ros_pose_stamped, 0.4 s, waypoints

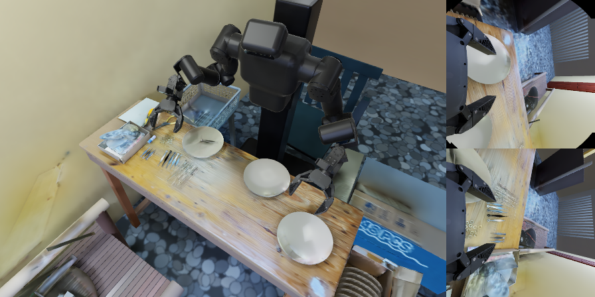R 365 -337 423, 77 22 -60, 26 -97 -2, 108. L 374 351 431, 79 -17 -59, -23 -97 -3, 108. Camera 950 409 1343, -54 -37 -75, -56 83 0
right_pose: {position: {x: 0.3654, y: -0.3368, z: 0.4225}, orientation: {x: -0.888, y: -0.110, z: -0.442, w: 0.068}}
right_gripper: {position: 0.1080}
left_pose: {position: {x: 0.3740, y: 0.3508, z: 0.4312}, orientation: {x: 0.884, y: -0.110, z: 0.452, w: 0.040}}
left_gripper: {position: 0.1080}

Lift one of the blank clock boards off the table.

right_pose: {position: {x: 0.3568, y: -0.3111, z: 0.4189}, orientation: {x: -0.879, y: -0.148, z: -0.435, w: 0.124}}
right_gripper: {position: 0.0827}
left_pose: {position: {x: 0.3722, y: 0.3590, z: 0.4261}, orientation: {x: 0.880, y: -0.110, z: 0.456, w: 0.072}}
left_gripper: {position: 0.0871}
